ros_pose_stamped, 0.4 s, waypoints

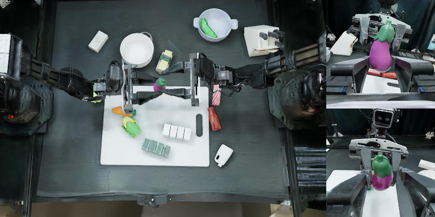R 19 -11 185, 1 100 -9, 100 -1 1, 43. L 14 0 158, 3 -100 7, -98 -1 17, 32. Camera -281 -12 1048, 25 0 -97, -2 -100 -1
right_pose: {position: {x: 0.0191, y: -0.0107, z: 0.1845}, orientation: {x: -0.522, y: -0.522, z: -0.482, w: 0.472}}
right_gripper: {position: 0.0432}
left_pose: {position: {x: 0.0136, y: 0.0004, z: 0.1582}, orientation: {x: 0.528, y: -0.432, z: 0.478, w: 0.553}}
left_gripper: {position: 0.0319}

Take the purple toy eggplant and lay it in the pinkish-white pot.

right_pose: {position: {x: 0.0188, y: -0.0077, z: 0.1858}, orientation: {x: -0.520, y: -0.521, z: -0.486, w: 0.471}}
right_gripper: {position: 0.0400}
left_pose: {position: {x: 0.0136, y: 0.0004, z: 0.1582}, orientation: {x: 0.529, y: -0.432, z: 0.478, w: 0.553}}
left_gripper: {position: 0.0198}
